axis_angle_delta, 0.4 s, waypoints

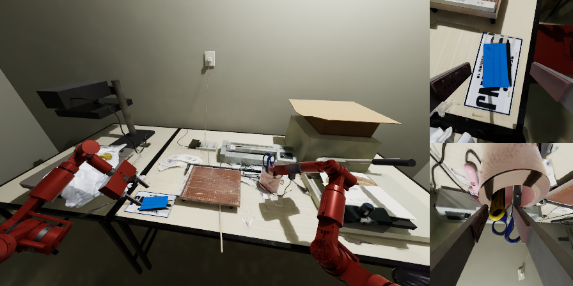R 710 -347 133, 71 18 -68, -21 98 4, 38. L 573 350 97, 3 -52 -85, -100 -6 0, 94. Base. Camera 107 1 679, 85 0 -53, 0 -100 0

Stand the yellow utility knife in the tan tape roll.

right position: -2.1 -0.8 2.3; rotation: -0.57 -0.82 0.05 0.7; gripper: 3.6
left position: 0.0 0.0 0.0; rotation: 0.58 0.81 0.10 0.6
base: 0.0 0.0 0.1
